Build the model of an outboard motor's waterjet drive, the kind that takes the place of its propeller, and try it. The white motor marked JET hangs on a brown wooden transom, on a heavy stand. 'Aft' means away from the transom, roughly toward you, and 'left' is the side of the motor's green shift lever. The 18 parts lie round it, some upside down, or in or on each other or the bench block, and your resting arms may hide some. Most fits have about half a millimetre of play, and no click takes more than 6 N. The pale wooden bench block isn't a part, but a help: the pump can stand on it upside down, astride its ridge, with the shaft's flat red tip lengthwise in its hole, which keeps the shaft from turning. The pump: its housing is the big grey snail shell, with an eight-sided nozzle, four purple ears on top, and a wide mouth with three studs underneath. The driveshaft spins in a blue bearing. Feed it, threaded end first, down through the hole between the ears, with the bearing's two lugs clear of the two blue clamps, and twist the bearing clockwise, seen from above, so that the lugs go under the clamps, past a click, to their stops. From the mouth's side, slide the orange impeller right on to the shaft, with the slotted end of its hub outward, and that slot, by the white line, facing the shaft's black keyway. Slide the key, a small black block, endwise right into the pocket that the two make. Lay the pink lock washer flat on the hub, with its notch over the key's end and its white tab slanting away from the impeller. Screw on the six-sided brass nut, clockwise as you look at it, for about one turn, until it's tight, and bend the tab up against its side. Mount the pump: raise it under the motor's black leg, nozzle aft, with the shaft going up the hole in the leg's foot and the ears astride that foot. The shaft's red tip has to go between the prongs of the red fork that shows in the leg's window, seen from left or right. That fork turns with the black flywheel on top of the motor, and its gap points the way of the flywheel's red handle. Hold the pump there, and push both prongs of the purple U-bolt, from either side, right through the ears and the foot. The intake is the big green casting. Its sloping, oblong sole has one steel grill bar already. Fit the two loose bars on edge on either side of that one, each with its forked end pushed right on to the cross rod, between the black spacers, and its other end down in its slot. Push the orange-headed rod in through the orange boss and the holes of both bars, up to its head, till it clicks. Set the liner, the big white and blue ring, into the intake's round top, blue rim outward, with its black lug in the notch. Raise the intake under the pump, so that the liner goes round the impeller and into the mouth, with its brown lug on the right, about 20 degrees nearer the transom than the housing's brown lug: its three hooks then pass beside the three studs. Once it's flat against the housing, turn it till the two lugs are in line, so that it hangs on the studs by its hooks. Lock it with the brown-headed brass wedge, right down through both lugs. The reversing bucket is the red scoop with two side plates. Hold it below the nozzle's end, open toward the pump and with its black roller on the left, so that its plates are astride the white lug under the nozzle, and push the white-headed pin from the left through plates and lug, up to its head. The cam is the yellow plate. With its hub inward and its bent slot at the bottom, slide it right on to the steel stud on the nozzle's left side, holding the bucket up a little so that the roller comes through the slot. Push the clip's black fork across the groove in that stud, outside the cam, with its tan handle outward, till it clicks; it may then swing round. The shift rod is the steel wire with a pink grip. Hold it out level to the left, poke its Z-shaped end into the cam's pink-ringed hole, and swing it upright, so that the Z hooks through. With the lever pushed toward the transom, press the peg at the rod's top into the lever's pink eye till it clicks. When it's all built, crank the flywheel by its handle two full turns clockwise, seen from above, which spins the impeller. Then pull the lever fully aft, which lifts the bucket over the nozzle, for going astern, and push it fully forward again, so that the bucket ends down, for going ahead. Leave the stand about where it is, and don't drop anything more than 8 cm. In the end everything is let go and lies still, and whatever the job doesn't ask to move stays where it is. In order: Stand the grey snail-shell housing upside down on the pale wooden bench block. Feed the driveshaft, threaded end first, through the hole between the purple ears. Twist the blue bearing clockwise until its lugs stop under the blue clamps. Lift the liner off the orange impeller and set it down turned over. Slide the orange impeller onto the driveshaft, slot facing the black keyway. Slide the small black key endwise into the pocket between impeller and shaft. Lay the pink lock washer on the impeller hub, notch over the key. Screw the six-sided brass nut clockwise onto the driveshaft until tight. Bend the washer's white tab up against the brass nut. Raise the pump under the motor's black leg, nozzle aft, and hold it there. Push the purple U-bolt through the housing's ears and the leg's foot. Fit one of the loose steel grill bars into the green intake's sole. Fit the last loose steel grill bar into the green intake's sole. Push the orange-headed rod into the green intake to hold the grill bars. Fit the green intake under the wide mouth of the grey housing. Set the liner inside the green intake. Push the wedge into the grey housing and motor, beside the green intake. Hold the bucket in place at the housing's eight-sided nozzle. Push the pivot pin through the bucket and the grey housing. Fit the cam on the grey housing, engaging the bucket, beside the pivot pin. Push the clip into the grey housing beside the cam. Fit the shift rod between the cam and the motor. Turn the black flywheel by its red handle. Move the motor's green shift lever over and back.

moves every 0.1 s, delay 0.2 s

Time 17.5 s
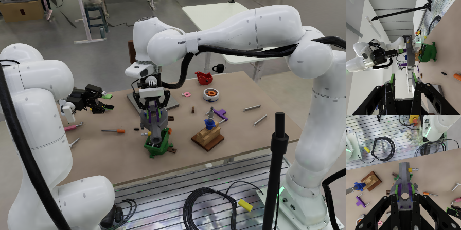C542 R479665431504597475401500484039e590586414 L438664452598500478500600500055e404594382

R521490508499490499490 L533506500
R516491505500493500490 L533506500
R511493502500496500490 L530506500
R509495501500497500490 L529506499
